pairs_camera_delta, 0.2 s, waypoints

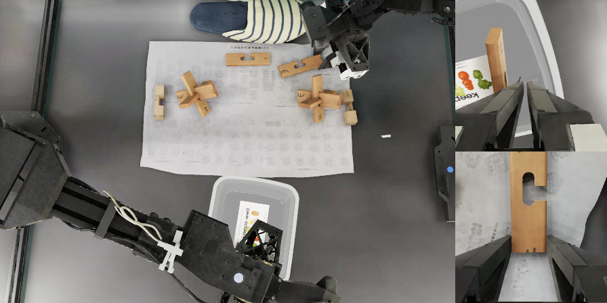R 192 -193 832, -34 30 89, -28 -94 21, 27. L 28 193 657, -1 21 98, -42 89 -19, 2. Camera 790, -2 -22 -98

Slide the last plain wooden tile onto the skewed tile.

R: position x=+0 y=+0 z=+0 rotation rx=-0.1 ry=+0.0 rz=+0.0 grip=-27 | L: position x=+0 y=-4 z=-3 rotation rx=-0.2 ry=+0.5 rz=+0.0 grip=-1
